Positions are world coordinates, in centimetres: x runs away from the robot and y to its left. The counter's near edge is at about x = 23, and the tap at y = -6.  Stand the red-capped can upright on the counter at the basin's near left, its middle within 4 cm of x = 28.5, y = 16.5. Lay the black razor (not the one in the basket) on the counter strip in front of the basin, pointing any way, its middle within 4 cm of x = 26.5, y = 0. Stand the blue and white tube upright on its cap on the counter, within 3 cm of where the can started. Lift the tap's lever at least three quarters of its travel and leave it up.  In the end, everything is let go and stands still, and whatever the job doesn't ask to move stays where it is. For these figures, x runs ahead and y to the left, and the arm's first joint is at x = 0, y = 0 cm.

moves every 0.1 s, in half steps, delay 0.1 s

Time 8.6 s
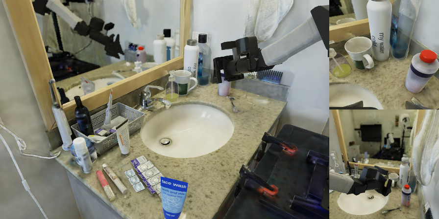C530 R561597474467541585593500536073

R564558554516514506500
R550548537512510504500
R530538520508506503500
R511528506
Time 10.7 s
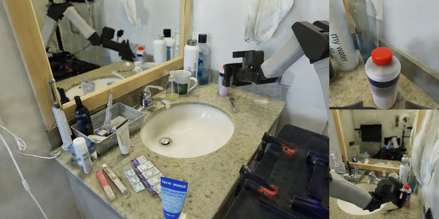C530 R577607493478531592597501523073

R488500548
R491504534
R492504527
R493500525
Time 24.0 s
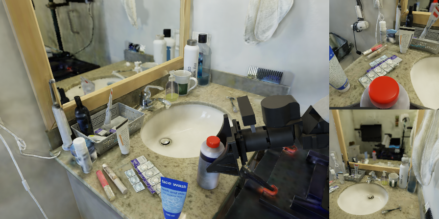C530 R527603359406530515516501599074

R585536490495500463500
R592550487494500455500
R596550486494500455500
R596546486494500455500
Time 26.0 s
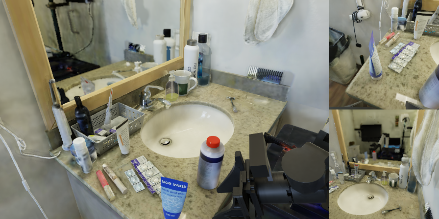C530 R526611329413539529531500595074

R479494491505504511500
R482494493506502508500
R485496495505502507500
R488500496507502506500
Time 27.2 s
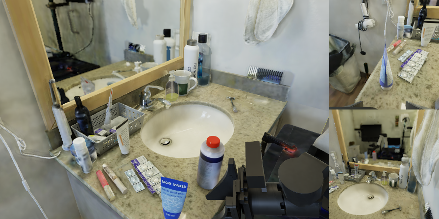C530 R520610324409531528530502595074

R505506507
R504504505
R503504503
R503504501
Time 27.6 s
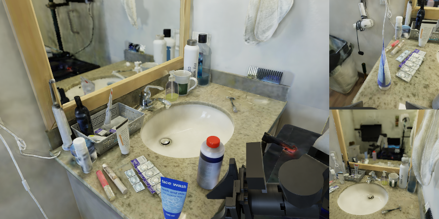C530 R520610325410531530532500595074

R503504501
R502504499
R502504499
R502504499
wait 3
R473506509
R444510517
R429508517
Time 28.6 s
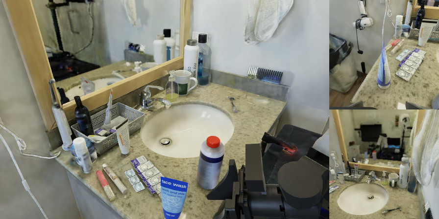C530 R519612326411532531532498595074

R424498515495496504500
R430488503493492509500
R439488500493492509500
R452490499494492507500
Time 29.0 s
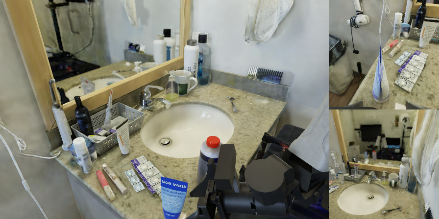C530 R510615330412534533534497594074

R458490498496492506500
R462490498496494506500
R464492498496494506500
R469492498496496506500
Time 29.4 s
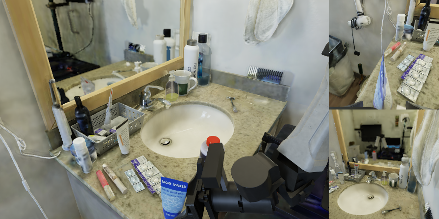C530 R505615331411533532533497595074

R470492500496496506500
R470490502496496506500
R470490502496496506500
R476488499496496506500
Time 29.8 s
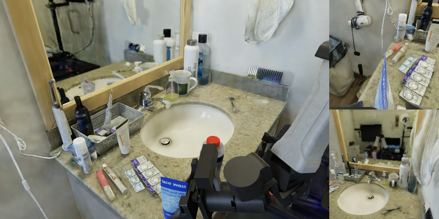C530 R502616331411534531532497595074

R480488498496496506500
R486490497496496506500
R486490497496496506500
R487490499496498506500
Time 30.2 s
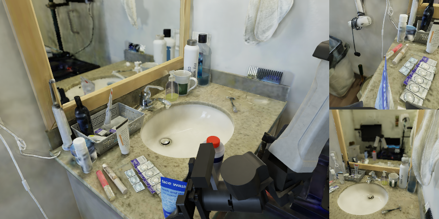C530 R501615331411533531532498595074

R487490499496498506500
R488490498496498506500
R492492497
R495494498
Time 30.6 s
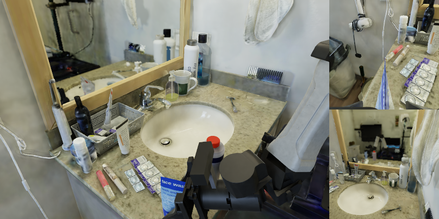C530 R500615331410532530531499595074

R497498499
hold
hold
hold
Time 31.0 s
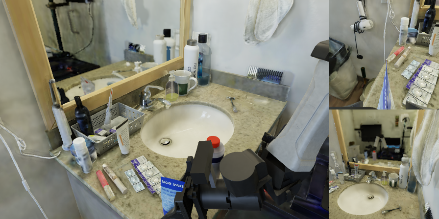C530 R499614331409531529530501595074

R503502501502500499460
R503502501502500499460
R503502501502500499460
R503502501500500500461
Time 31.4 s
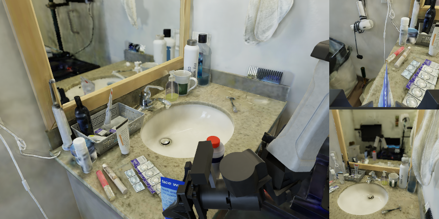C530 R499614331409531529530500595032

R503500501500502500474
R503500501500502500478
R503500501500502500480
R501500502500502500480
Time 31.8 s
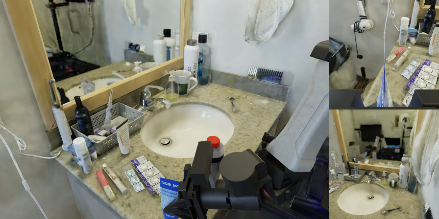C530 R499614331410531529530500595020

R501500502500502500481
hold
hold
hold
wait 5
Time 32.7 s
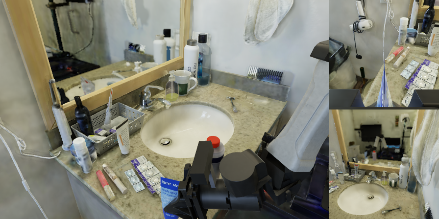C530 R499614331410531530531500595020

R500460500
R500418500502500504490
R500376500502500506490
R493340499499500513490
R485336521500502515490
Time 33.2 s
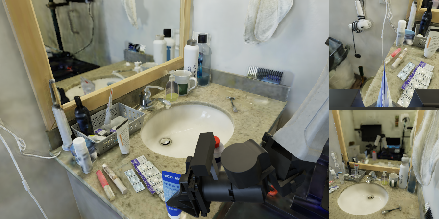C530 R500607332410533530532498595020

R490354548502504510490
R495402571504506498490
R500440587503508492490
R498460579502504490490
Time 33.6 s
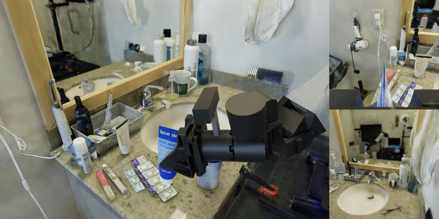C530 R497585340410526535537502593020

R502462571500502494490
R498452568499500498490
R496438567497500503490
R496434569498500505490
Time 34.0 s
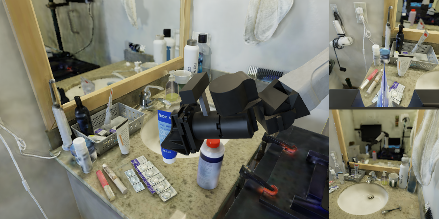C530 R498585355416533542544498590020

R502436571499500507490
R507444569499500507490
R516452569500500506490
R518456568501502508490
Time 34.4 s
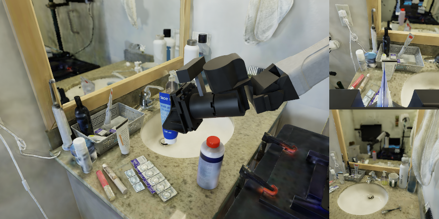C530 R500582369419535547550498587020

R520456568502502510490
R524462568503502512490
R530470567502502510490
R533476564504502509490
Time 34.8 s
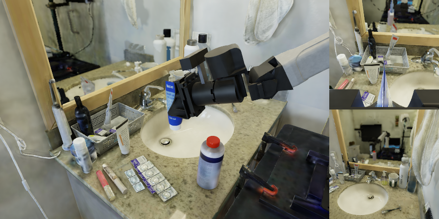C530 R504581383423535553556499583020

R533482564505504511490
R533482564505504511490
R531478563505502513490
R532474565508502514490
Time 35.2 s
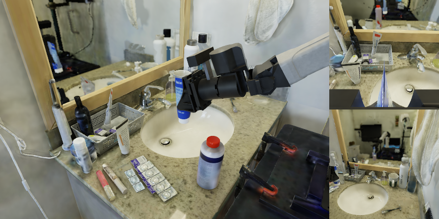C530 R511584395428537559563498578020

R530472566509502516490
R529472564509502516490
R530472566509504516490
R528476566511504515490
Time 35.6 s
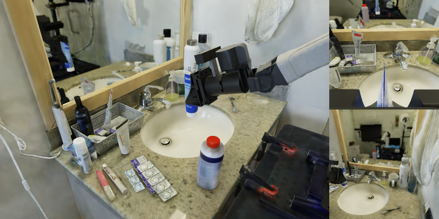C530 R519586408433537565569499572020

R527482565510502513490
R526488567509502511490
R527496569508502510490
R526500567508502508490
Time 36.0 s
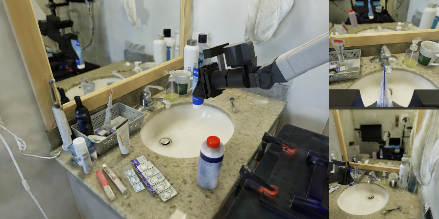C530 R526585421437533571575500566020

R527500569509502507490
R525496570509502507490
R523490571510502509490
R522484573510502509490
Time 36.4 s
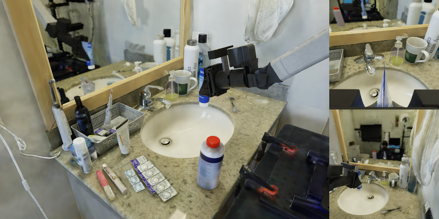C530 R534591432443535575580500560020

R518476579513502510490
R515468583515504511490
R514464585518504512490
R516466584518504512490
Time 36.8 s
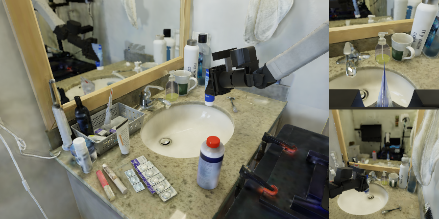C530 R541595444450536579584500554020

R518470584517504510490
R521472587516504508490
R521470587516504508490
R521470587516504508490
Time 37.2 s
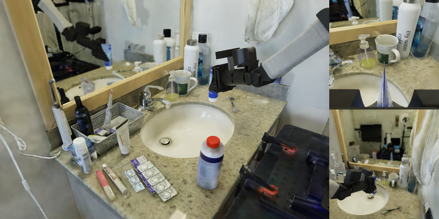C530 R548597456456535583588500547020

R521470587516504508490
R524472588516504508490
R523474586516504506490
R526476587516504506490
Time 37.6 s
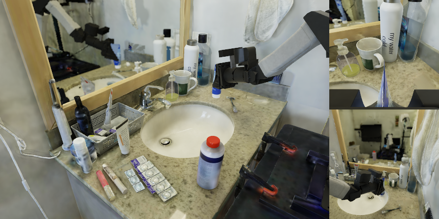C530 R555599469462533586591500540020

R526476587516504506490
R525476585516504506490
R526476587515506505490
R527476586515506505490
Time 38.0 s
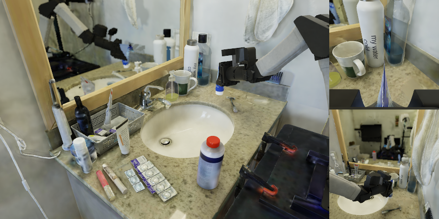C530 R561602482468532589594501534020

R527478586515506505490
R531484585512506504490
R535490583510508502490
R534494581507508501490
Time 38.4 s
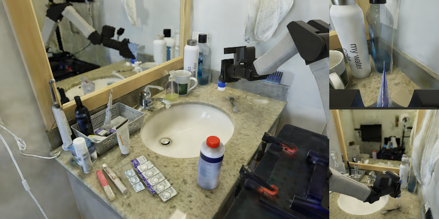C530 R567602495474528592596501527020

R526510563503506501490
R519522544500502500490
R512532528497500499490
R507530521496498500490
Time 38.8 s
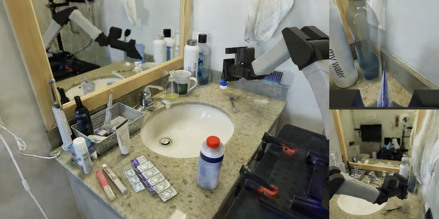C530 R572606504478528593597501523020

R503512516
R499502513
R496492512504496500490
R495488513505496502490
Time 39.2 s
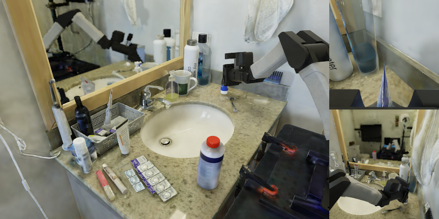C530 R574613505479533592598501522020

R494492511505496502490
R495496509
R495496509503496501490
R495498509
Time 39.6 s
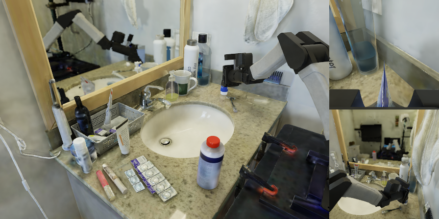C530 R574614505479533592598501522020

R495502509
R494502507
R496500506
R496502506
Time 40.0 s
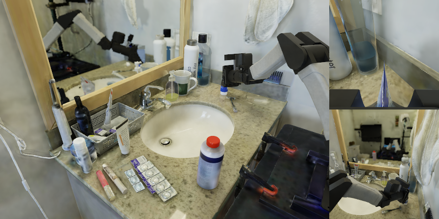C530 R574614505479533592598501522020

R495502504
R496500506
R495500504
R498500505
hold
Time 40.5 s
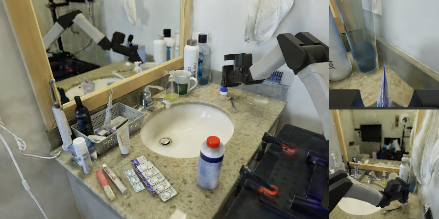C530 R574614506479532592598501522020

hold
hold
R497502499499498498540
R497502499499500498540
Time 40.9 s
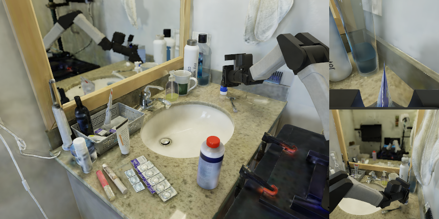C530 R574614506478532592597501523021

R497502499499500498540
R499502498498500501529
R499502498498500501510
R499502498498500501506
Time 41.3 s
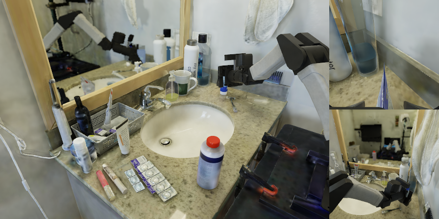C530 R574614506478532592597501523071

hold
hold
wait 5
R505492472
R513482443
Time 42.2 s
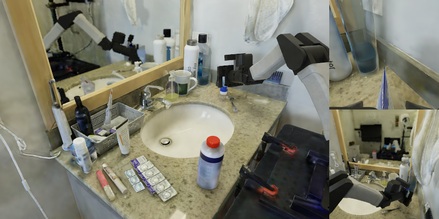C530 R574614506478532592597501523074

R516476428
R516448424503502501500
R512418434510504504500
R509410449513504505500
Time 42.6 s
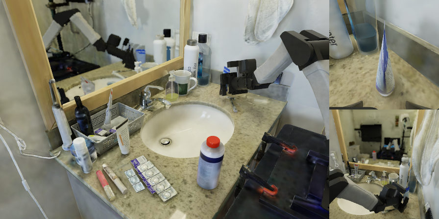C530 R577620493479542588597501523074

R508424458501512508500
R503450462486518508500
R503478451469524509500
R502498438459526506500
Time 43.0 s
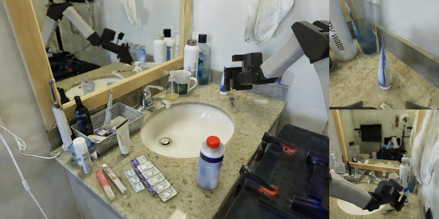C530 R578613487481543588598504519074

R505502439455528506500
R506498443455530506500
R508486458469524504500
R510482461472522505500
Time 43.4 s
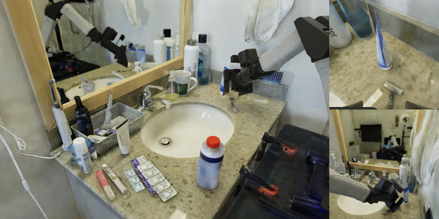C530 R577617480488562578599510507074

R509486459474520505500
R506482463476520504500
R504478474484516503500
R503482477486514502500
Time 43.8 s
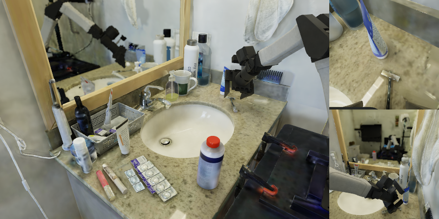C530 R578618475492572569599513498074

R503486477485514500500
R501488476485514500500
R501492476483514501500
R501498476483512501500
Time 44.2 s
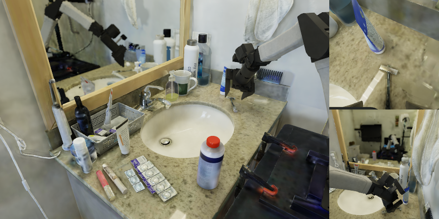C530 R578616472494578563599514492074

R503502481487510499500
R505508485492508497500
R504510488495506498500
R502510490497504497500
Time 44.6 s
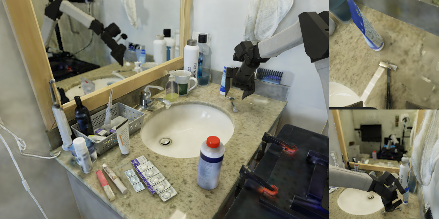C530 R578615470495581559598515488074

R503508492
R502508495
R502508495
R502506495
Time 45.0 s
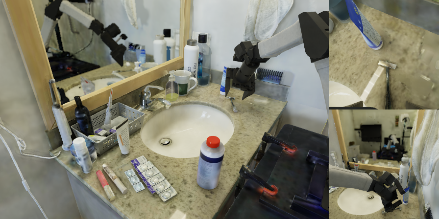C530 R578615470496581558598514487074

R503506497
R503506497
R503506497
R502506495
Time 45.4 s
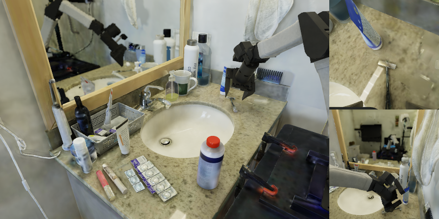C530 R578616470497581559598513486074

R501504497
R501502497
hold
hold
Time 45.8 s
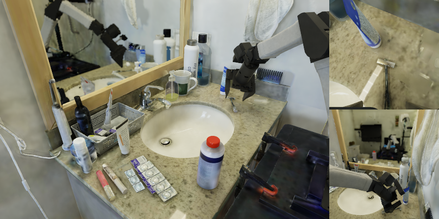C530 R578617469497582558598513486074

hold
R500500506500500500469
R503504512500498500469
R503508516497498499482
R502506521
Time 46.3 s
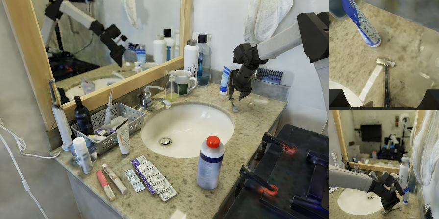C530 R578618469498582557598513486040

R500498526
R501492528503496501500
R502488525
R502492521
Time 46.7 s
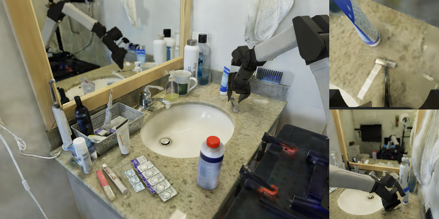C530 R578621470498583555598512486043

R503498512500496500500
R502502510
R502506510498496501500
R501506508
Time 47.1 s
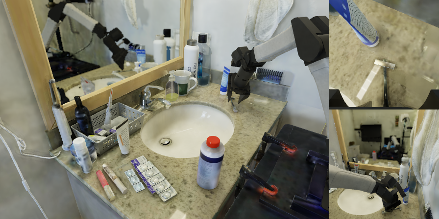C530 R578622471499584554598511485043

R500504511498496501500
R500502511
R502504510498496501500
R501504508
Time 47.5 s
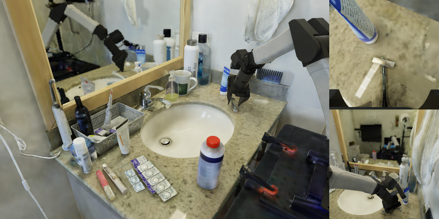C530 R578625470499585552598510485043

R502504510
R501508508498496501500
R500500500500500500500
hold
R500498500
hold
R503498501500500500460
R503498501500500500460
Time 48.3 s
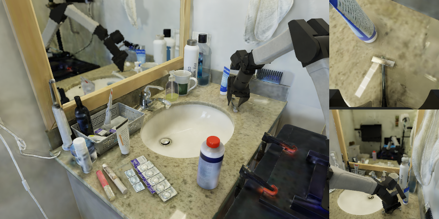C530 R578625470499585552598510485036

R502500499500500500471
R502498499500500500490
R502500499500500500490
R502500499500500500490
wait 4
R489470474501502502490
R479440450502504504490
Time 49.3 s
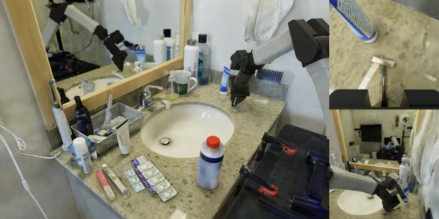C530 R578625470499585552598510485010

R472410427502508504490
R459380424506508504490
R455376434513508505490
R463390437514510507490
